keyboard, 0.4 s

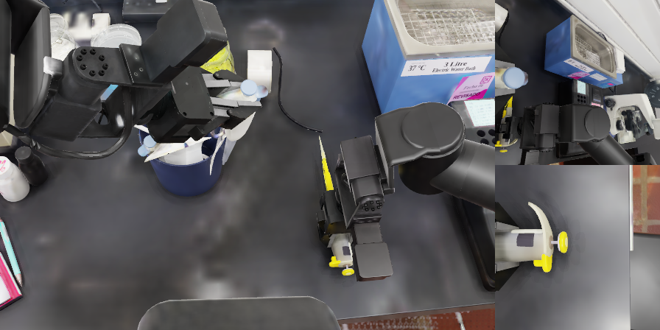R 170 833 363, 0 100 0, -99 0 -10, 28. L 3 488 381, 72 56 41, 34 23 -91, 18. Camera 864, 2 86 52, 100 -2 0

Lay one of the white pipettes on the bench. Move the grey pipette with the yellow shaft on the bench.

R> a2 f13 x28 L> d14 f38 s22 i4 e7 j1 x18
